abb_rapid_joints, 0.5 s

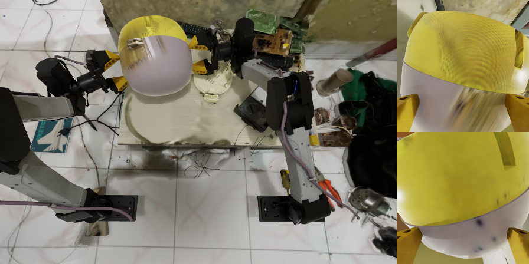R joints 17 159 121 37 -86 93, 507 18 123, -22 97 1, -8 -1 -100, 94. L joints 13 118 53 50 70 -77, 452 258 133, 54 -83 -10, 7 -7 100, 94. Camera 91 -4 644, 27 0 -96, 0 -100 0
T_ROB_R: MoveAbsJ [16.8,158.9,120.7,37.0,-85.8,93.4], vmax, fine, tool0;
T_ROB_R: g_MoveTo 93.7;
T_ROB_L: MoveAbsJ [13.4,117.9,52.9,49.5,69.8,-77.0], vmax, fine, tool0;
T_ROB_L: g_MoveTo 94.0;

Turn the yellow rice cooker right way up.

T_ROB_R: MoveAbsJ [19.2,159.8,120.9,38.4,-86.4,94.5], vmax, fine, tool0;
T_ROB_R: g_MoveTo 94.0;
T_ROB_L: MoveAbsJ [9.6,117.5,52.5,49.1,69.5,-78.1], vmax, fine, tool0;
